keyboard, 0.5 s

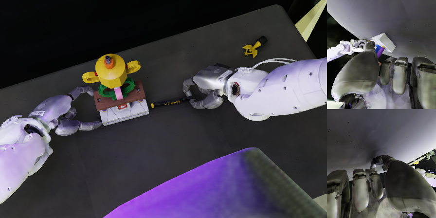R 75 776 348, -48 86 -14, 28 0 -96, 4, tips -25 -90 193, -21 -98 190, -14 -76 99, 6 -79 90, 22 -88 79. L -195 741 296, 61 77 18, -28 -1 96, 79, tips -56 53 198, -54 145 199, -18 73 100, 1 74 93, 22 80 85. Camera 789, 0 93 38, 100 0 0

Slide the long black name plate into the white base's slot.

R> x4 L> d5 f8 w2 z3
